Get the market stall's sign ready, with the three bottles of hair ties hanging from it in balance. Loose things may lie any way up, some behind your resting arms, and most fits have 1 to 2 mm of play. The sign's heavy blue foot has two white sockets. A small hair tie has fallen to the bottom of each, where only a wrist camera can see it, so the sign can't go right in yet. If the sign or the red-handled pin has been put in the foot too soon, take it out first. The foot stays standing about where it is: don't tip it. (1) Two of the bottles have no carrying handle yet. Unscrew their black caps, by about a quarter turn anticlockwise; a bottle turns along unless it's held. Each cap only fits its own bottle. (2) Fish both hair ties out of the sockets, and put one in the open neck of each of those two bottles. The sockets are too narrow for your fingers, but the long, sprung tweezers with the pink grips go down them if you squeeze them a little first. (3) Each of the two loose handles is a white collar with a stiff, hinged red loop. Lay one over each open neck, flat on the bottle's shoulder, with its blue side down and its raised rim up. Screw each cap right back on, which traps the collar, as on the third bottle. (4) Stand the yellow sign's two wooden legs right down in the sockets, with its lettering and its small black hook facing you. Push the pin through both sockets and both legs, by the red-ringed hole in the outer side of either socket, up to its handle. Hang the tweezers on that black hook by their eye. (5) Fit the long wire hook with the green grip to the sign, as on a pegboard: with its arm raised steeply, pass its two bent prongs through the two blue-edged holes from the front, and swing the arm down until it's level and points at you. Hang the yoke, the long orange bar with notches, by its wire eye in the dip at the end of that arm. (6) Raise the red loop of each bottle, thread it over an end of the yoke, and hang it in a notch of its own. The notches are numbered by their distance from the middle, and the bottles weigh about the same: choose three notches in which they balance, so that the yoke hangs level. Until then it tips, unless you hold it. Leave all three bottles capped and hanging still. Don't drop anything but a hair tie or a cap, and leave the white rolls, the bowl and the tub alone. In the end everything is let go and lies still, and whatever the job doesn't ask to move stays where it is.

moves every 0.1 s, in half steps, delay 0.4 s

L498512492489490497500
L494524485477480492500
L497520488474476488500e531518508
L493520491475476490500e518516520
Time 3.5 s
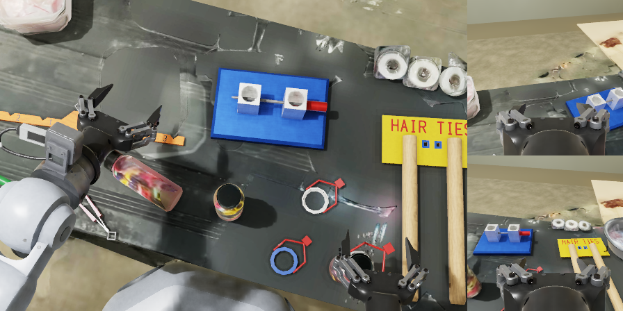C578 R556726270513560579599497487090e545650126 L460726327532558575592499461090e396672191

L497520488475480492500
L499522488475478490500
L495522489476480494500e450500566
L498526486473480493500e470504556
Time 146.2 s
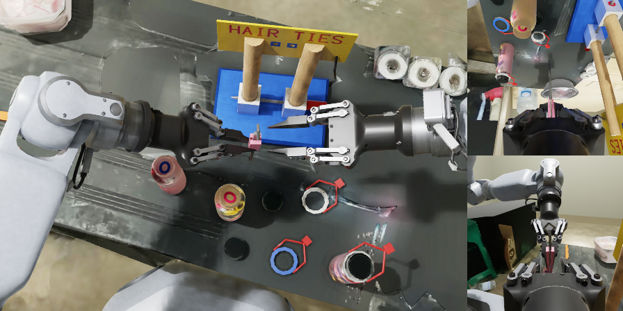C578 R511699301406534502502499600034e608641221 L508709300585553498502501600011e410684220

R482508497
R482508497
R484506496
R490502494501500502466
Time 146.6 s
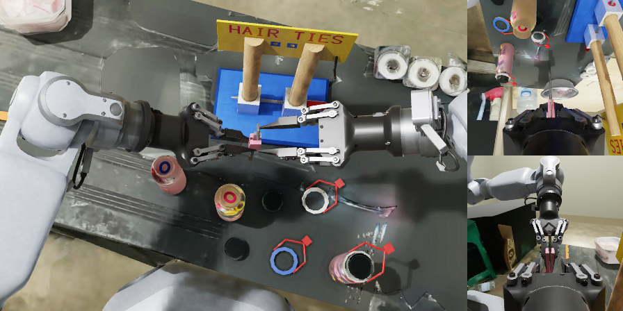C578 R508701301406534502502499600034e607642222 L508709300585553498502501600011e410684220

R495502495501500502466
R497502497500498500478
R499500498500498500487
R499500498500500500487
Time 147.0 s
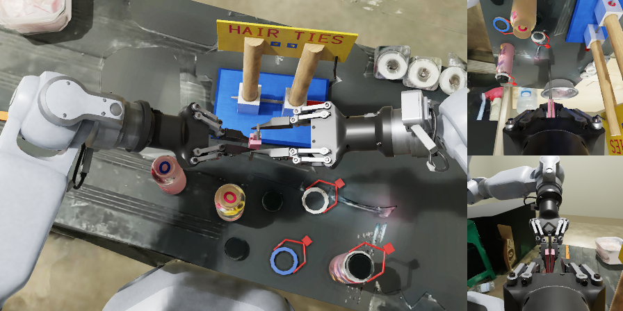C578 R506702301406534502502499600029e606643222 L508709300585553498502501600011e410684220

R499500498500500500487
hold
hold
hold
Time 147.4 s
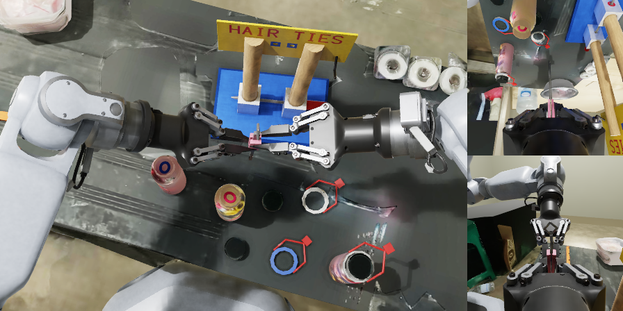C578 R506702301406534502502499600014e606643222 L508709300585553498502501600011e410684220

hold
L500500500500500500520
L500500500500500500520
L499500502500500500516
hold
R518496503500504500490 L473484501502500501500
R536494504500508500490 L449468502504502501500
R548492508500512500490 L433462504509500502500
R536498511500518500490 L449476504522504504500
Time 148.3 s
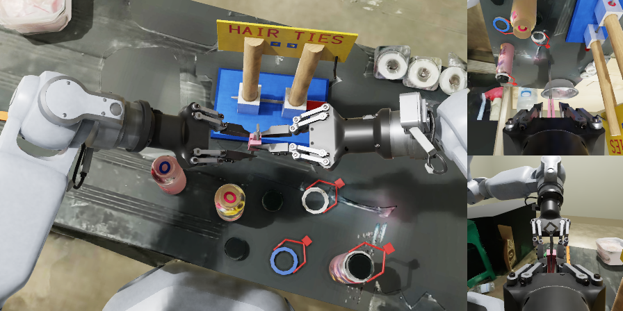C578 R506702301406534502502499600014e606643222 L508709300585553497502501600029e409684220

R527506515500526500490 L466488499533510507500
R518512514498528501490 L483496498535510507500
R516512512498528501490 L489500499535510507500
R514512513500528500490 L493504498535510507500
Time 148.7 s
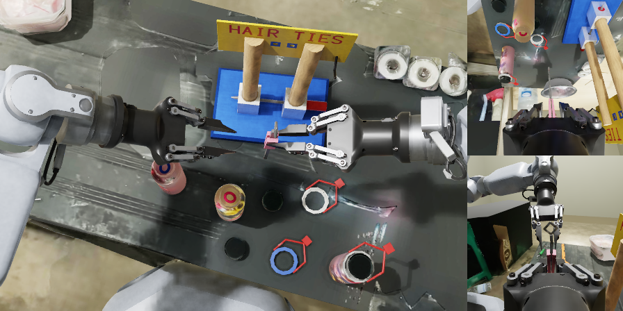C578 R513701302406534509509499600014e609641218 L499703301584554499504496600029e404682219

R514512513500528500490 L495504497537512506500
R514512513498528501490 L496504495537512506500
R514512513499528502490 L496504495536512509500
R514514513501528502490e500506463 L496504493535512507500
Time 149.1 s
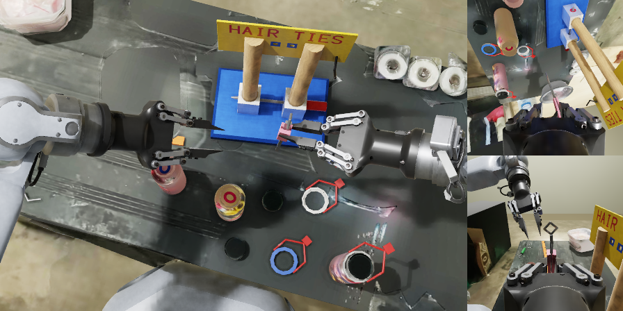C578 R517703306410534528529499596014e611639209 L495702301582557507512471595029e399680215

R514514513500528500490 L496502495535512507500
R514512513498528501490 L496506493535512507500
R512512513500528500490 L498502494535512507500e492486465
R512514513500528500490 L496506493535510507500e489484466
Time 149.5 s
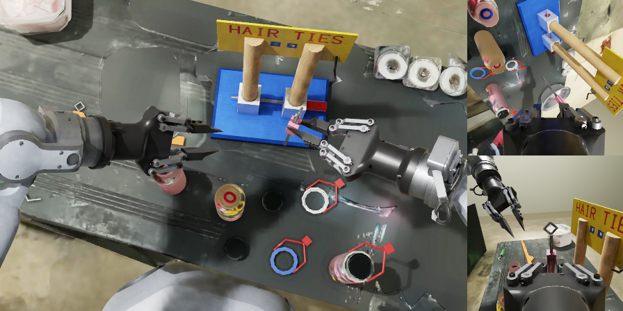C578 R521706309418534546549500587014e613638202 L494703301580558516522447582029e395677210

R511514511498528501490 L498500494535510505500
R514512513498528501490 L497504490533512507500
R513512511500528500490 L498504492535512507500
R512512513501528502490 L498504492535512505500e445462495
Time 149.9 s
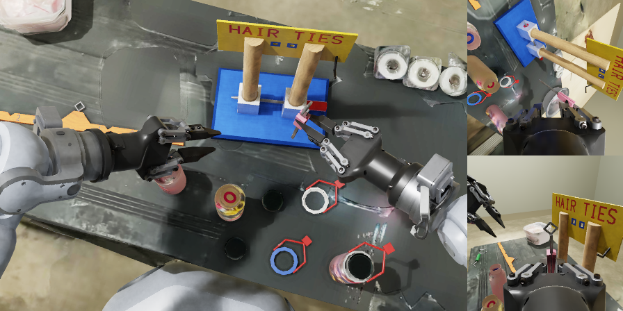C578 R525709313430534563567499575014e612639197 L493704302578557525532429563029e392675204

R510514514499528502490 L498504492535512505500e429456507
R510512514499528502490 L495510489534514509500
R510512514500528500490 L497510488533514507500
R510514514500528500490e476538490 L496508493533512507500e450462514
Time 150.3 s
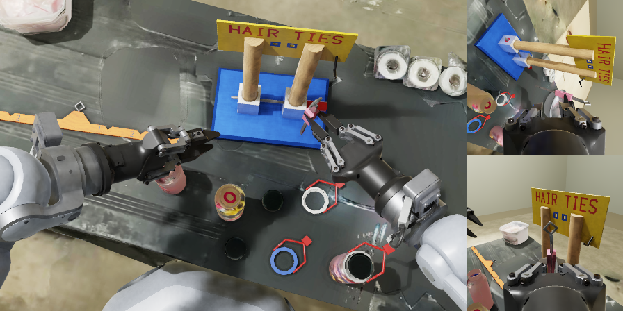C578 R529712316445535576581499559014e611641193 L493703302578552534539416539029e389671198

R510512514501526502490e475540490 L496510493533512507500e442456524
R512512513501526502490 L497510488531512508500
R510510512500522500490 L497512488524510506500
R505508509498518501490 L498508492519508503500e478480510
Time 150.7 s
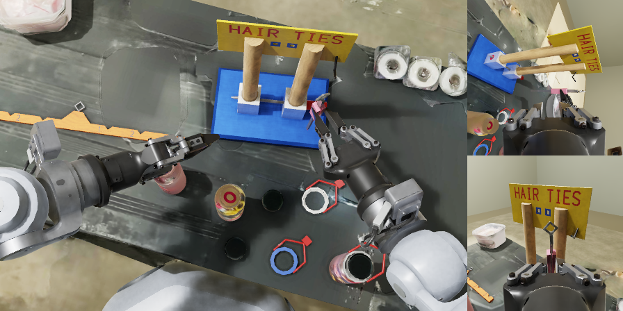C578 R532715319463535586592499540014e608646192 L492703302579546540546412511029e379664199

R504504505500510500490 L496508495511504501500e481484514
R502504506501508502490 L498508494511504503500
R509506510500514500490 L498506494516506504500
R509508510500516500490 L496506495518506503500
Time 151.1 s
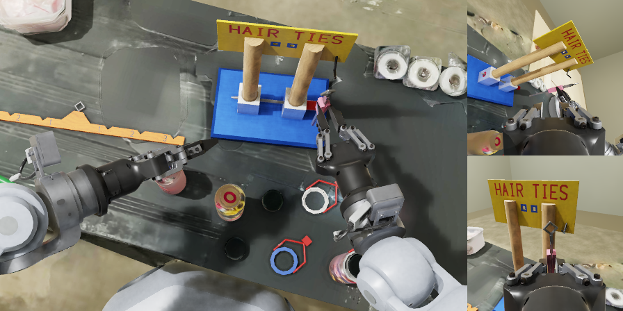C578 R535718322478535591597499523014e604652191 L491704301580540544549414489029e372658202

R507508509500514500490 L496508495516506504500
R505506505500506500490 L498508494507504502500
R502504501 L499504496
R504502501
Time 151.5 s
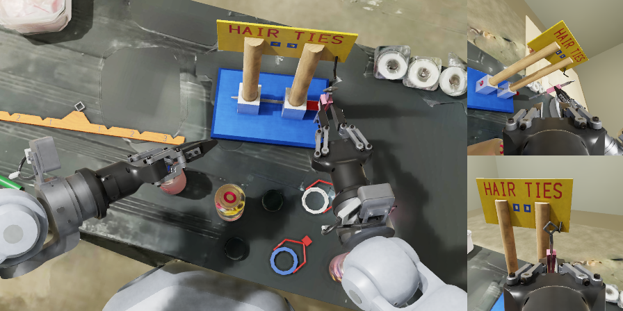C578 R536719323485535592599500516014e602655192 L491704301581537545550416479029e369656203

hold
hold
hold
hold
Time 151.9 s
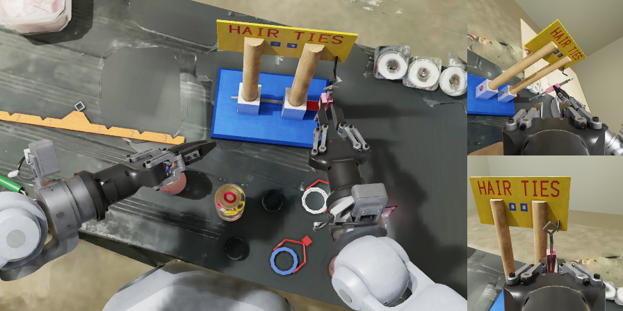C578 R537719324490535593599500511014e600658192 L491705301582535546551419472029e368655204

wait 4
R504504507498502501490
R508506512
R509506516
R509508516498502501490
R505508519
R502504522
R502508522
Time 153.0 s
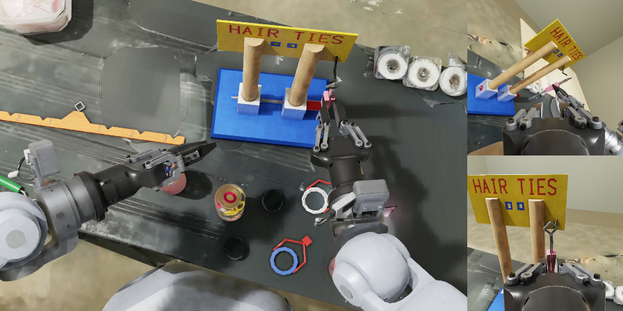C578 R538720325491536593600500510014e599658193 L491705300582535546551418472029e368655204

R501512520
R501510512
R501508510
R501508512
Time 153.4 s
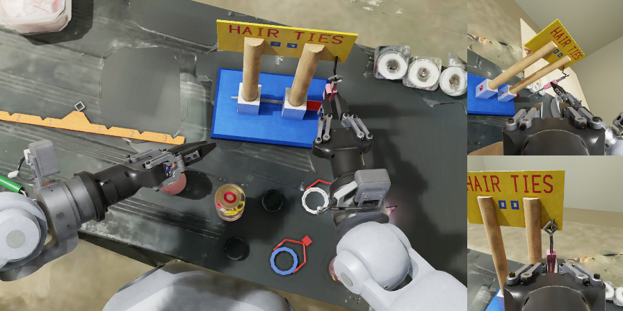C578 R539722328491537593600500509014e599659194 L491705300582535546551418472029e368655204

R500508515
R500504508
R499506504
R499510502
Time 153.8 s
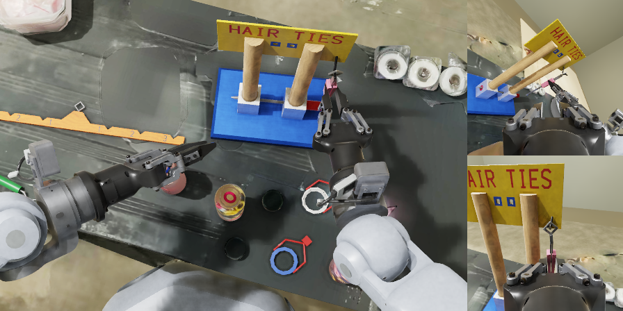C578 R539724331491537593600500509014e597661196 L491705300582535546551418472029e368655204

R499512502
R500508500
R499508498
R499508496
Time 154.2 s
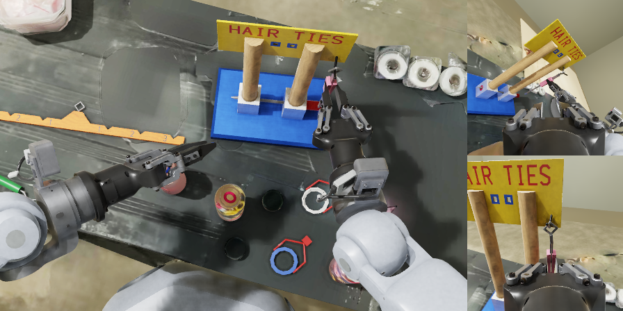C578 R539725333491536593600500509014e596662198 L491705300582535546551418472029e368655204

R499508496
R499508496
R499508496
R499508496
R499506496
R499504498500500500517
R500502500500500500517
R500502500500500500514
R500496500
R500494471498502501500
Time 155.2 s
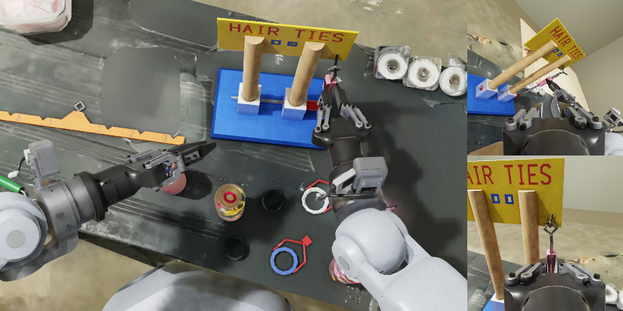C578 R539725334491536593600501509014e596662198 L491705300582535546551418472029e368655204

R502494439
R498494424496500501500
R496494447
R489498451491508507512
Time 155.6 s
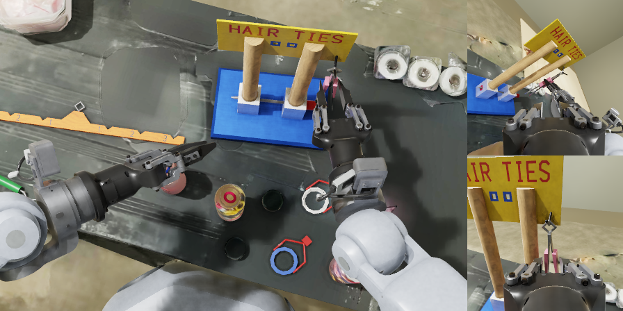C578 R540726332492536593600500508030e596662197 L491705300582535546551418472029e368655204

R488508441482516511512
R481506447484512511508
R484506457482514509512e486510473
R483516453474520511511e479520475
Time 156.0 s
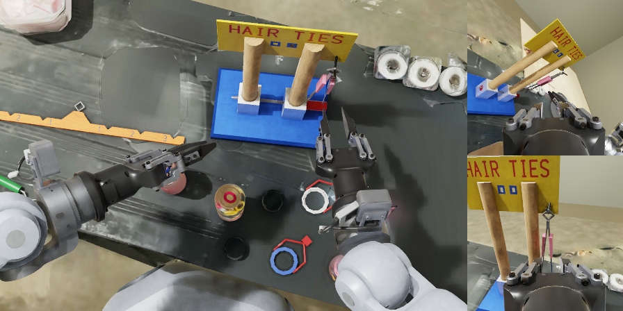C578 R541727320494540591600501506032e599658190 L491705300582535546551418472029e368655204

R474514449473522516518
R476514451475522515512
R478516452475522513517
R476520451473522514511
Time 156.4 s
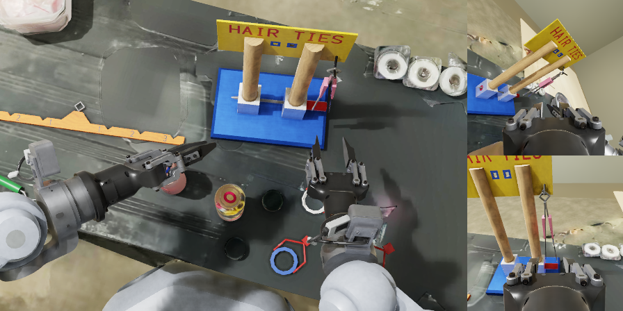C578 R540731310501552586600505496044e598658186 L491705300582535546551418472029e368655204

R477522453473522514514
R478526452473522514509
R481532453475522513509
R481536453475522513505e455532486
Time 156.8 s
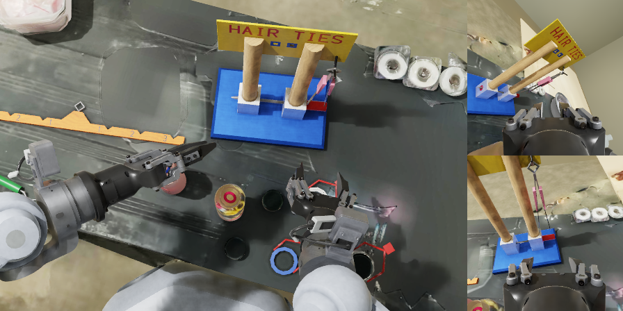C578 R536737298509569572597512477064e593663183 L491705300582535546551418472029e368655204

R491522474484514509500e468520488
R493526475485514506500
R492538463479518508500
R488530470484514509500
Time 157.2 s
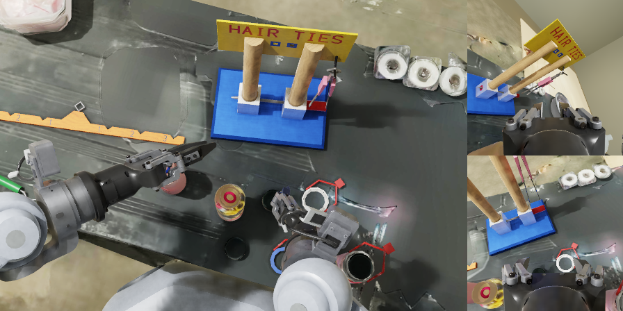C578 R532746286512585551589514457080e586669182 L491705300582535546551418472029e368655204

R494530472483516507500
R491542461478520510500
R490532472484514509500
R497530474485514506500
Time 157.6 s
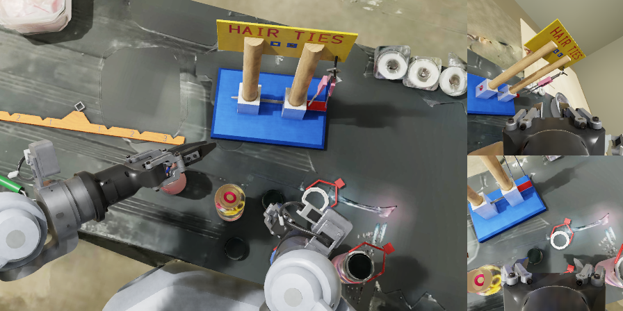C578 R529753278511592538584512446081e579674181 L491705300582535546551418472029e368655204

R492532471481516507500
R494534471483514507500e468516496
R499518488492508502500e480508495
R498514486492508502500
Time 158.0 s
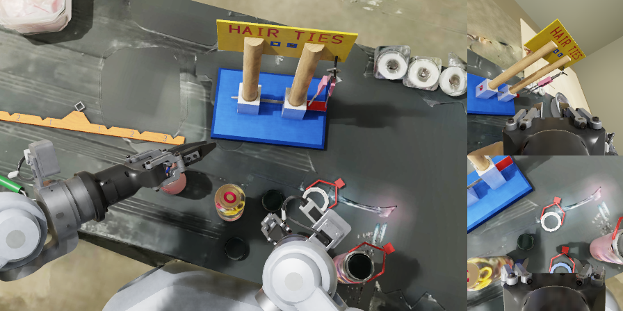C578 R527760271509597524577509436081e574676181 L491705300582535546551418472029e368655204

R494514487491510505500
R497514488491508505500
R500512492495506504500
R500508494496506501500
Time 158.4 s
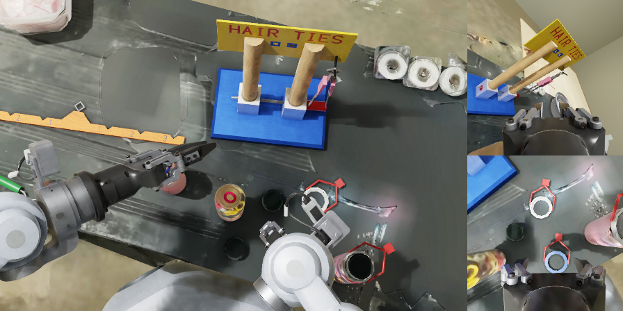C578 R526766266507599513571504430081e570679180 L491705300582535546551418472029e368655204

R498508494494506502500
R496508493495506504500
R501508496497506503500
R499506498e507498509
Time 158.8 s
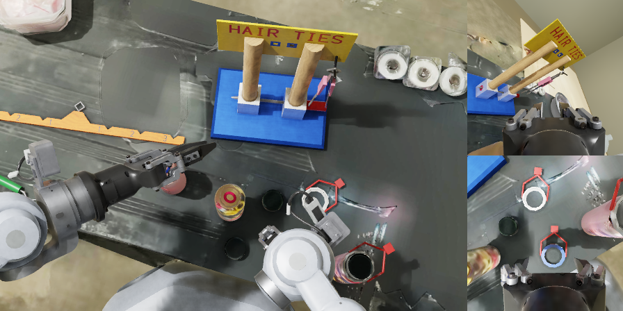C578 R525769263504600507568502427081e568679181 L491705300582535546551418472029e368655204

Re507498511
R503498503
R502496506
R502496506
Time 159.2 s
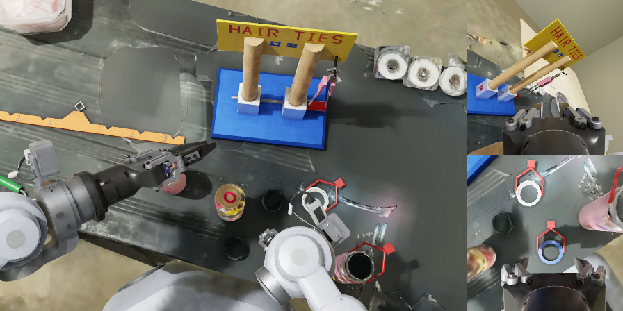C578 R524771260503600503565500424081e567680181 L491705300582535546551418472029e368655204

R502496506
R502496506
R502496506
R501496504
R501498502
R501498502
hold
R501504502
